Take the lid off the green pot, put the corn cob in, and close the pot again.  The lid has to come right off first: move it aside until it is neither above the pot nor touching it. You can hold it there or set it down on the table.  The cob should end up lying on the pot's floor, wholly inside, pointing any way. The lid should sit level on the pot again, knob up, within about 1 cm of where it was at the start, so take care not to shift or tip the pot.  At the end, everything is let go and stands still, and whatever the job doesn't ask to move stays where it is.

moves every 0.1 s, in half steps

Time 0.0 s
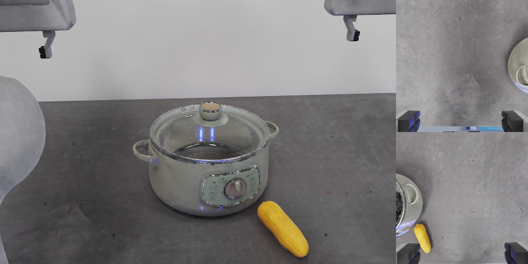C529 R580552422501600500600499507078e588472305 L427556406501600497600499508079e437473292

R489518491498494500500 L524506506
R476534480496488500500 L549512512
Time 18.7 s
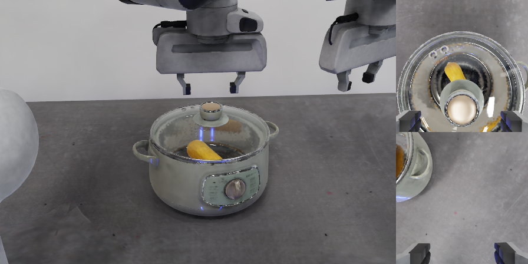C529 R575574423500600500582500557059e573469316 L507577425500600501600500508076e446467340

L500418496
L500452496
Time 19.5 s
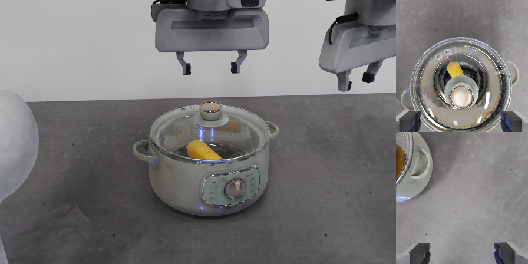C529 R575574423500600500582500557059e573469316 L507569425500600500600500508076e445467335

hold
hold
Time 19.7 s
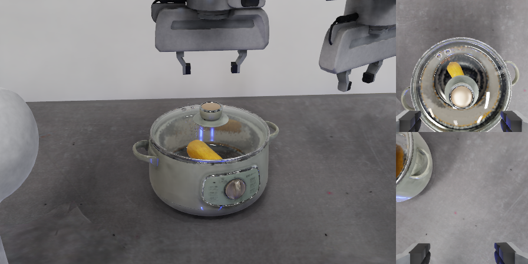C529 R575574423500600500582500557059e573469316 L507569425500600500600500508076e445467335

hold
hold
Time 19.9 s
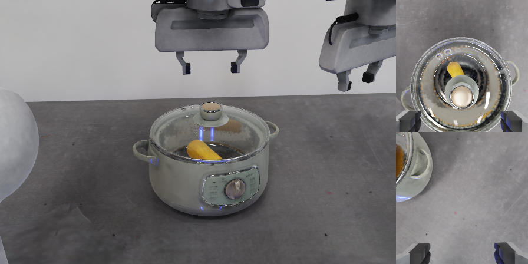C529 R575574423500600500582500557059e573469316 L507569425500600500600500508076e445467335

hold
hold
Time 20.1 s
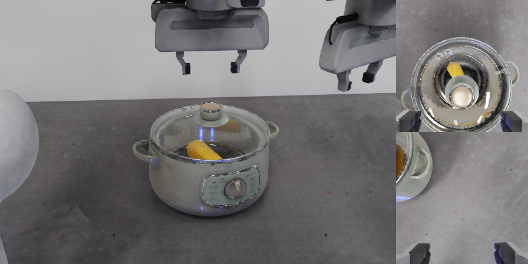C529 R575574423500600500582500557059e573469316 L507569425500600500600500508076e445467335

hold
hold
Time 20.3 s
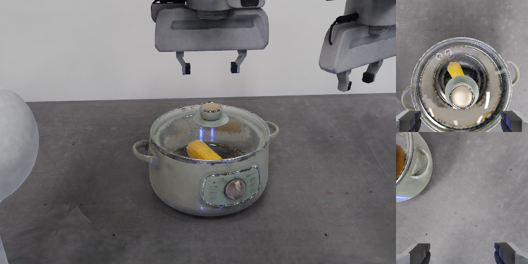C529 R575574423500600500582500557059e573469316 L507569425500600500600500508076e445467335

hold
hold
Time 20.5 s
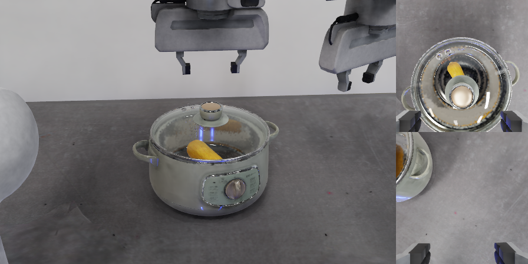C529 R575574423500600500582500557059e573469316 L507569425500600500600500508076e445467335

hold
hold
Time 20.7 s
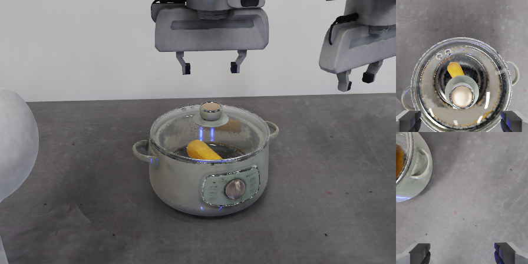C529 R575574423500600500582500557059e573469316 L507569425500600500600500508076e445467335

done
